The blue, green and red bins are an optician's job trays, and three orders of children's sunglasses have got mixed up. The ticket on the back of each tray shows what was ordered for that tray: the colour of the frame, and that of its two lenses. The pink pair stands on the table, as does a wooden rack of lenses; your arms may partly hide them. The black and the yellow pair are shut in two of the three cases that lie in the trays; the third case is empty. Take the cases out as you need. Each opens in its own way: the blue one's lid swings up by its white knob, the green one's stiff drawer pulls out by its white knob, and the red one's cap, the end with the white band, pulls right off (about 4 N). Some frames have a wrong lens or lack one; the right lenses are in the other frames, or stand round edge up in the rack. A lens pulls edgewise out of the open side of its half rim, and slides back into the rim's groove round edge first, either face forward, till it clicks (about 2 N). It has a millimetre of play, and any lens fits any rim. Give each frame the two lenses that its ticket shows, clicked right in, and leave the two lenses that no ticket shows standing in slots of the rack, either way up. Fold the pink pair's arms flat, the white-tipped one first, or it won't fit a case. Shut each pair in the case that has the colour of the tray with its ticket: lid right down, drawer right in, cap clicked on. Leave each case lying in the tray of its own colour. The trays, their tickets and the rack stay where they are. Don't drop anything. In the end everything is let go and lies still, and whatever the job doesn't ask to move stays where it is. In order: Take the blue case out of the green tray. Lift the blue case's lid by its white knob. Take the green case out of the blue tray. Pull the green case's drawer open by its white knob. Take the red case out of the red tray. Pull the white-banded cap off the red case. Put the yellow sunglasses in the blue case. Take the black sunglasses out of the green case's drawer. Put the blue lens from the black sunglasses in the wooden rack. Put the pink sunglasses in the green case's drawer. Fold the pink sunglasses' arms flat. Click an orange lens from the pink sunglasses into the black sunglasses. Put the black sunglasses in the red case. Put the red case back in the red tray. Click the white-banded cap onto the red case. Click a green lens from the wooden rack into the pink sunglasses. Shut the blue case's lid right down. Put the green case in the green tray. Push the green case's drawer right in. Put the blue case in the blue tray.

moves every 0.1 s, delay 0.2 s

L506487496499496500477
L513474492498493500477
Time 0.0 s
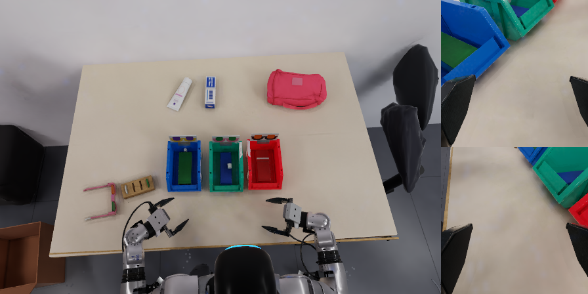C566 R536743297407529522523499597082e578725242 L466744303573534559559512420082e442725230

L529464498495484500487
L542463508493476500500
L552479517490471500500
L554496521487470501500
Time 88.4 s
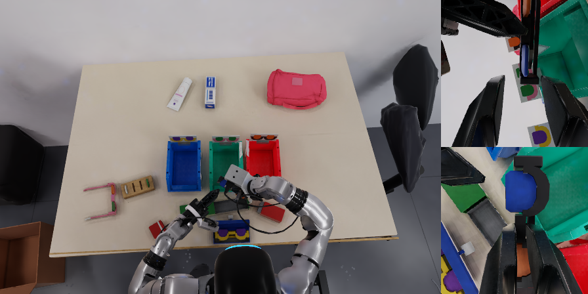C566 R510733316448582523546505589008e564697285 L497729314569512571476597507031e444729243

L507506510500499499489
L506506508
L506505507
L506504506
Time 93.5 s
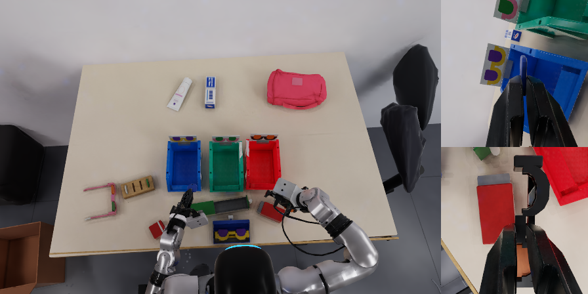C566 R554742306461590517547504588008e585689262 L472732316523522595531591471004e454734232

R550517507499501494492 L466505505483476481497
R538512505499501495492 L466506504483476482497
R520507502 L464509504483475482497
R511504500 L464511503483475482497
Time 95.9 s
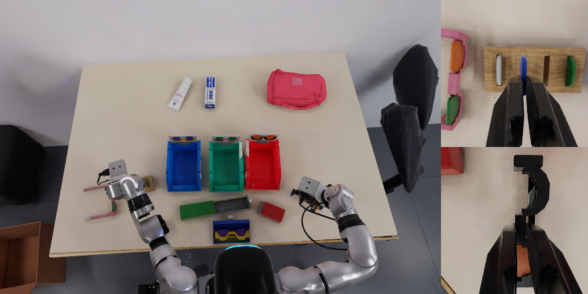C566 R574749309468594516547501588008e586691261 L421746322489593535595499532004e451709280

L499497501
hold
hold
hold
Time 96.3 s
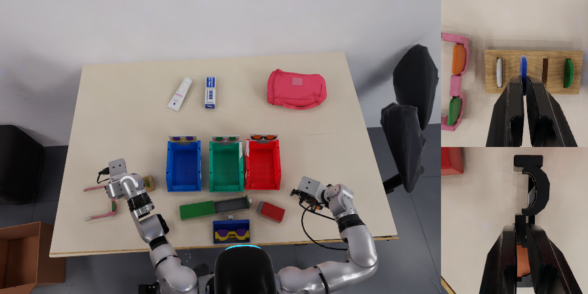C566 R574749309468594516547501588008e586691261 L421745323489593535595499532004e451709280

hold
L501503500
L501506500
L502508500
L505510500
L505510500
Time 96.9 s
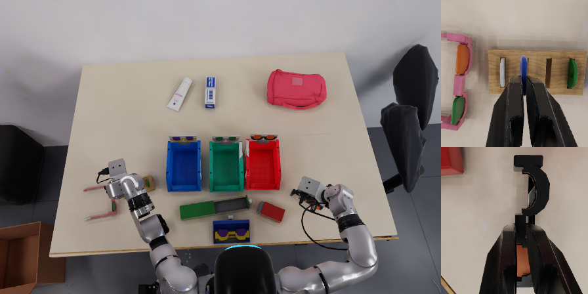C566 R574749309468594516547501588008e586691261 L420746323487593535595501532004e451709280

L504507501
L504505501
L504503501
L504503501
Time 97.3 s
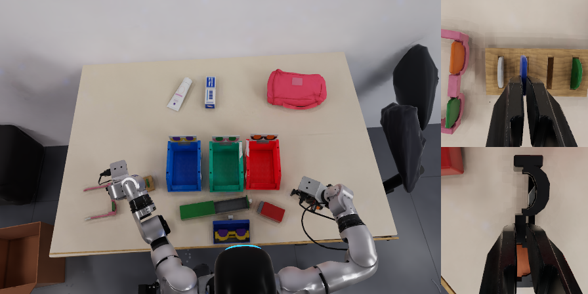C566 R574749309468594516547501588008e586691261 L420748322487593535595501532004e452711280

L503503501
L503503501
L503502500
L502502500
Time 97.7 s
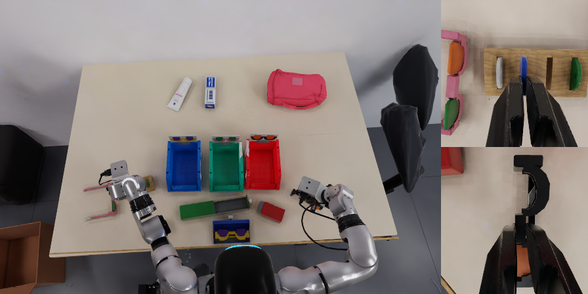C566 R574749309468594516547501588008e586691261 L421748323488593535595501532004e452711280

hold
hold
hold
hold
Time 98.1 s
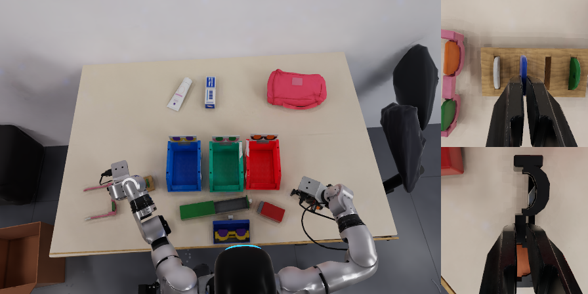C566 R574749309468594516547501588008e586691261 L421749323488593535595500532004e452711280

L501503500500500499497
L501505500
L500505501
L500506500
L500508500
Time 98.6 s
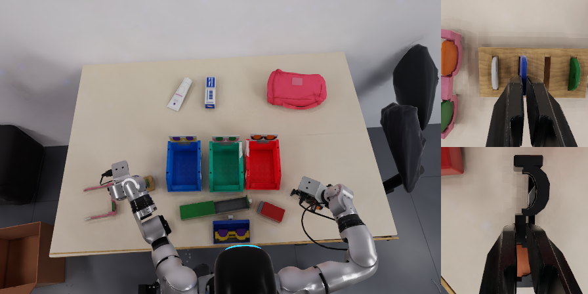C566 R574749309468594516547501588008e586691261 L421750323489593535595500532004e453712280

L500507500
L500505500
L500504499
L501504499
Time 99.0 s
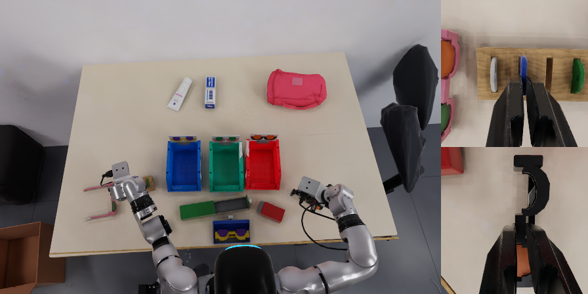C566 R574749309468594516547501588008e586691261 L421751323489593536595499532004e453712280

L501504499
L501504499
L501504498
L501504498
L501504499
L501503499
L501503499
L501503499
L501502499
